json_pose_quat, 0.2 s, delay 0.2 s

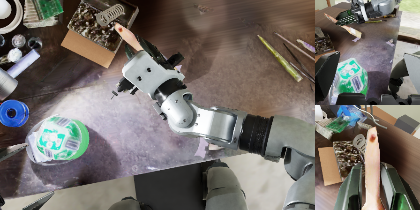R 351 8 115, 85 42 -33, 50 -83 25, 19. L 156 188 182, 36 -90 -23, -93 -37 1, 80. Camera 165 -24 859, 10 1 -100, -14 -99 -3
{"right": {"position": [0.351, 0.008, 0.115], "rotation": [0.055, -0.761, -0.289, -0.577], "gripper": 0.019}, "left": {"position": [0.156, 0.188, 0.182], "rotation": [0.352, 0.651, -0.437, 0.511], "gripper": 0.080}}

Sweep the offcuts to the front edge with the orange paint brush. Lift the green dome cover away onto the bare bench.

{"right": {"position": [0.423, -0.016, 0.101], "rotation": [-0.037, -0.798, -0.168, -0.577], "gripper": 0.000}, "left": {"gripper": 0.082}}
